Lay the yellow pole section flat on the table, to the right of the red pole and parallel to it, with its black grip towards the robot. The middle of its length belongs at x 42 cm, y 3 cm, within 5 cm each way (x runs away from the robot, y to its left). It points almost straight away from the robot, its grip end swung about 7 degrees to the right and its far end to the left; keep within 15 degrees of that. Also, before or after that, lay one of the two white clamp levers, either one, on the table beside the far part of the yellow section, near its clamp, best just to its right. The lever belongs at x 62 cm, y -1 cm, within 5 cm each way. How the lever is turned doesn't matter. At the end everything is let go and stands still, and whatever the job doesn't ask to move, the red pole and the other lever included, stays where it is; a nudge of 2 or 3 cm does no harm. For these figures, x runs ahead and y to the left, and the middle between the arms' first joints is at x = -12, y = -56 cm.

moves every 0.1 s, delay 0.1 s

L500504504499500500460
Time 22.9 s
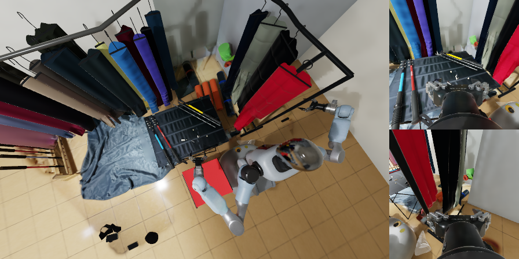C577 R736800383435560547559499581104e765781262 L505804278497559581600501503104e567766149

L500509508498500500460
L502511511497500500460e487480500
L503509510498500500460e488474499
L504512508496500500470
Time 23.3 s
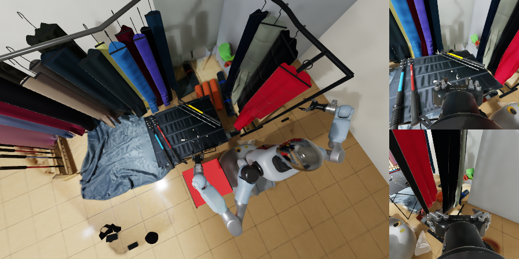C577 R736800383435560547559499581104e765781262 L504806281496561579600501504056e564763150

L502512509496500499483
L504511511497500499495e484480504
L502512510497500500500e484475504
L503513508496500500500
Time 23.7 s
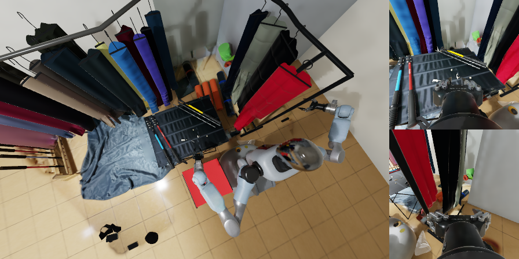C577 R736800383435560547559499581104e765781262 L504811285496564576600501505034e559757151

L503511510496500500500
L504509508e486482506
L503508508498500499500e485478507
L501512507496500499500
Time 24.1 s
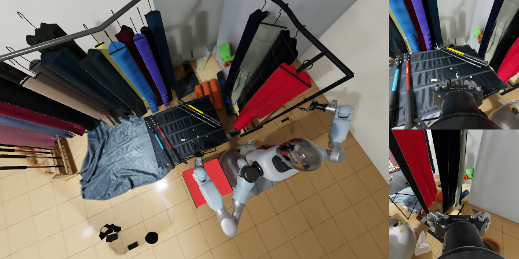C577 R736800383435560547559499581104e765781262 L505814288495567574600501505034e553751153

L502512510496500500500
L501511510496499500500
L503511510496500499500e481485512
L503511511496500500500e481483513
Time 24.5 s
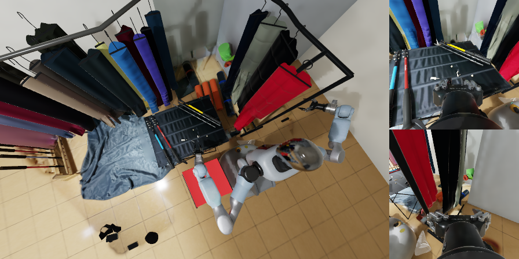C577 R736800383435560547559499581104e765781262 L505819292495572570600500507034e546748156

L501513508495500500500
L502509507497500499500
L500508508498500500500
L500511508497499500500
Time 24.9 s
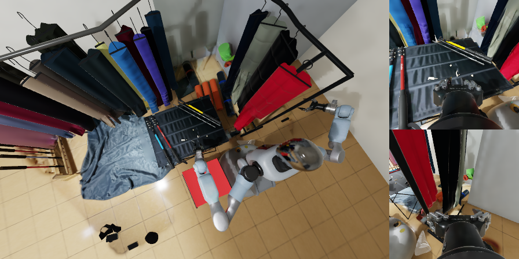C577 R736800383435560547559499581104e765781262 L505823295495575566600501507034e539745161

L501512509496499500500
L501511509496500500500e483497514
L501511510497500499500e483497515
L500512509496499500500
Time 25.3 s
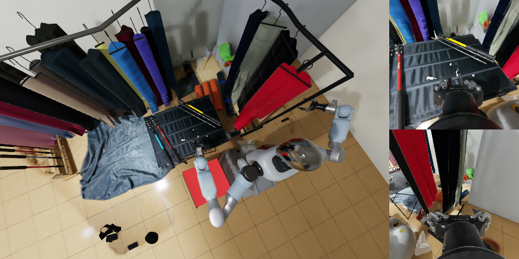C577 R736800383435560547559499581104e765781262 L505828299494578562600501508034e533745166

L500512509496499500500
L502509508
L500510507497500500500
L500511508497499500500
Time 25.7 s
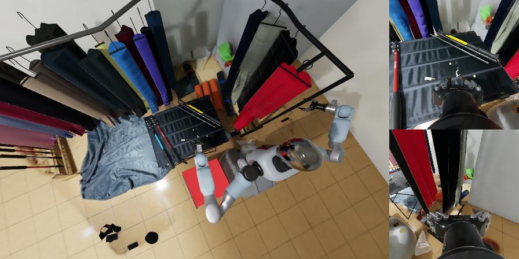C577 R736800383435560547559499581104e765781262 L505832302494581559600501509034e527745171

L501511509497499499500
L500512508497500499500
L499511509498500500500
L500510507498499500500
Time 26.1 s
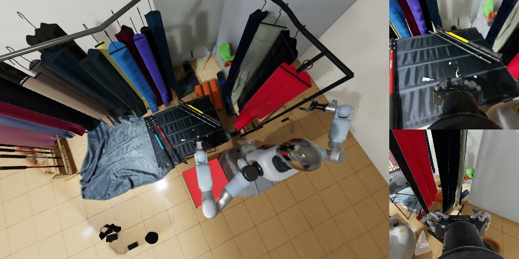C577 R736800383435560547559499581104e765781262 L505836306494583555600501510034e522746176

L501510506497499500500
L501509506
L500506504
L500506503
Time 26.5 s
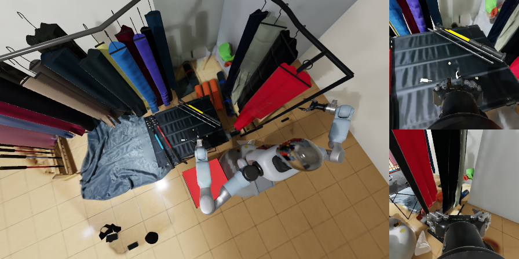C577 R736800383435560547559499581104e765781262 L506839308493584553599501511034e519747181

L500507504
L501507504
L500506503
L500506503
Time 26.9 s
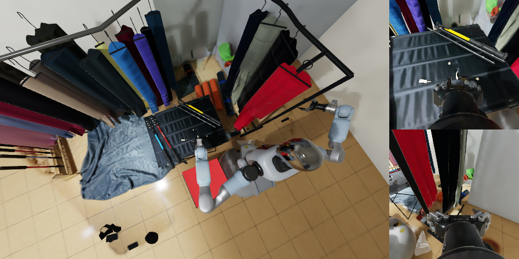C577 R736800383435560547559499581104e765781262 L505841310493584553599501511034e518747183

L500505503
L500505502
L500505503
L500505503
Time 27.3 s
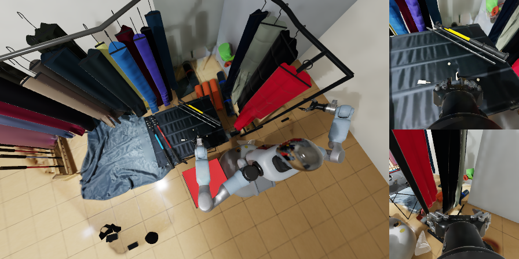C577 R736800383435560547559499581104e765781262 L505843311493584553599501511034e516747184

L500505503
L500505502
L500505502
L500505503
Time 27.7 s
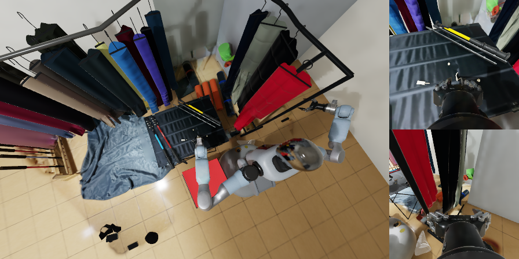C577 R736800383435560547559499581104e765781262 L505845313493584553599501511034e515748186

L500505503
L501505502
L500503501
hold
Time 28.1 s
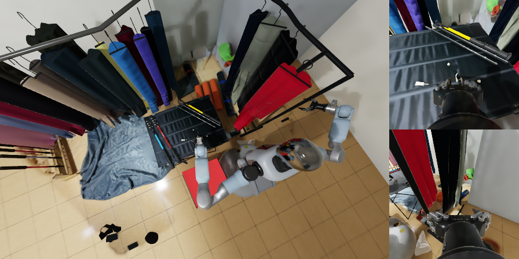C577 R736800383435560547559499581104e765781262 L506846314493584553599501511034e514748188

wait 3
L500504502499501500500
L500507504
L500508505500501500500
L500507504500501500500
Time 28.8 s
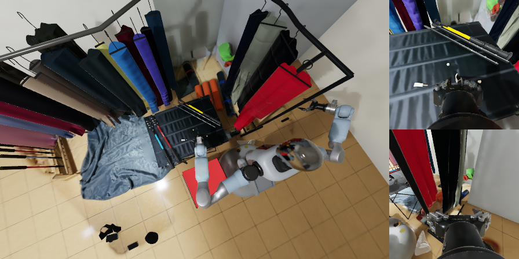C577 R736800383435560547559499581104e765781262 L506848315494585553600501510034e513748190

L500506503
L500505504500501500500
L499504503
L499504502
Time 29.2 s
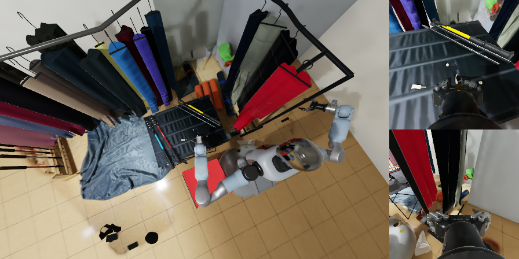C577 R736800383435560547559499581104e765781262 L506850317494585553600501509034e512749192

L500505501
L500505501
L499505501500501500500
L499505501
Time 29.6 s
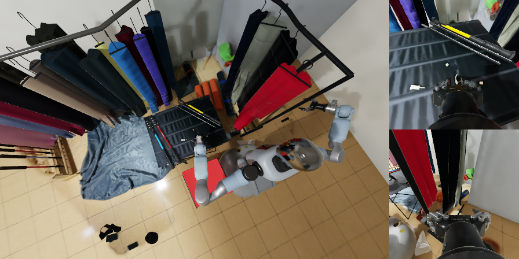C577 R736800383435560547559499581104e765781262 L506851317495585553600501508034e512749193

L499506501
L500505501
L500505501
L500505501
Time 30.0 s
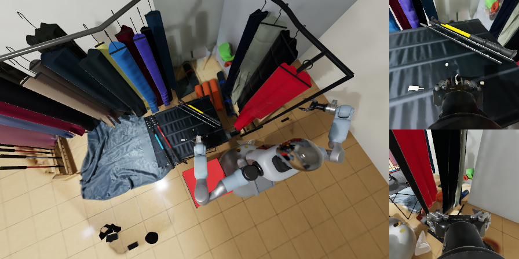C577 R736800383435560547559499581104e765781262 L506853318495585553600501507034e511749194

L500505501
L499504501
L499502500
L499502499
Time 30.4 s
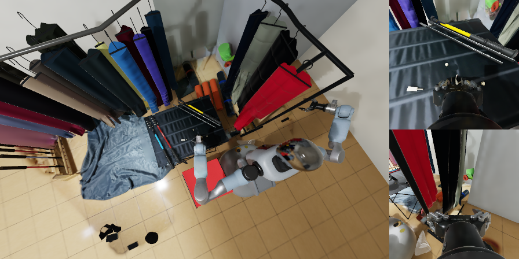C577 R736800383435560547559499581104e765781262 L506855319495585553600501507034e510749195

L500502499
L500502498
L500502498
L500501498
L500501498
L500501498
L500501499499500500466
L500501499499500500466
L499501499499500500478
